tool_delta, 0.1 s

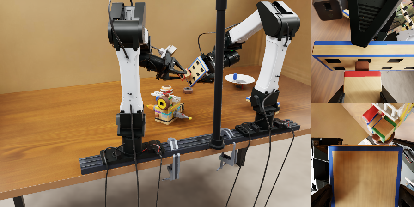R 159 331 1044, -87 28 -40, 47 68 -55, 63. L 103 324 1021, 92 38 5, 33 -73 -59, 31. Camera 517, 0 40 92, 100 1 0

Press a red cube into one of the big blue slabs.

R500501505498499500459 L500500500500500500469
